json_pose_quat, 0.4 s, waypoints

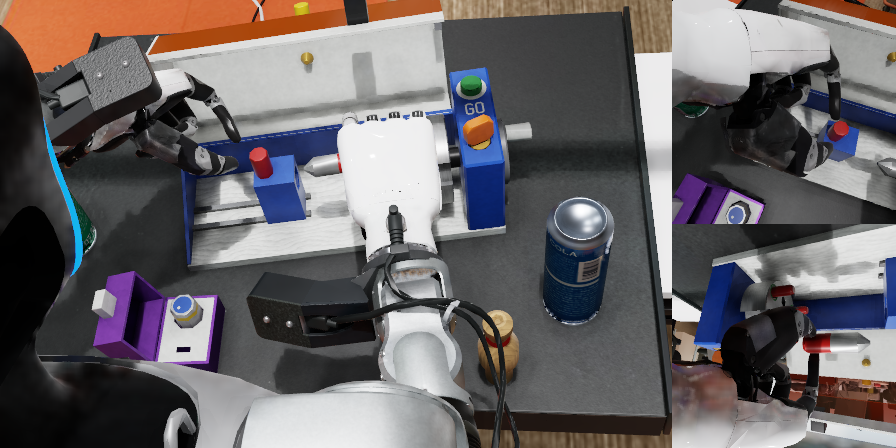R 389 -59 102, 66 28 -70, 69 13 71, 18, tips 11 87 182, 0 120 181, -11 83 117, -28 85 117, -46 87 119. L 378 51 133, 0 -64 -76, -98 -14 11, 27, tips 6 -81 184, -4 -126 180, -16 -83 118, -33 -83 117, -51 -87 118. Camera -117 -199 740, 55 19 -81, 11 -98 -16
{"right": {"position": [0.389, -0.059, 0.102], "rotation": [0.189, 0.566, 0.726, 0.341], "gripper": 0.018, "thumb": [0.011, 0.087, 0.182], "index": [0.000, 0.120, 0.181], "middle": [-0.011, 0.083, 0.117], "ring": [-0.028, 0.085, 0.117], "little": [-0.046, 0.087, 0.119]}, "left": {"position": [0.378, 0.051, 0.133], "rotation": [0.263, 0.722, -0.601, 0.221], "gripper": 0.027, "thumb": [0.006, -0.081, 0.184], "index": [-0.004, -0.126, 0.180], "middle": [-0.016, -0.083, 0.118], "ring": [-0.033, -0.083, 0.117], "little": [-0.051, -0.087, 0.118]}}

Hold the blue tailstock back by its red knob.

{"right": {"position": [0.386, -0.055, 0.099], "rotation": [0.192, 0.563, 0.727, 0.344], "gripper": 0.000}, "left": {"position": [0.394, 0.050, 0.114], "rotation": [0.179, 0.707, -0.635, 0.252], "gripper": 0.034, "thumb": [0.006, -0.082, 0.183], "index": [-0.004, -0.125, 0.180]}}
